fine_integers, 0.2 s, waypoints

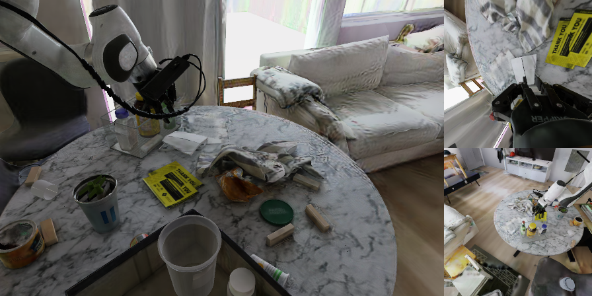R 771 68 144, 39 -9 -92, -92 3 -39, 31. Camera 235 -514 571, 67 47 -58, 58 -81 1
77132,6774,14419,-19854,20758,-5003,3054

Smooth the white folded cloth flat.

done
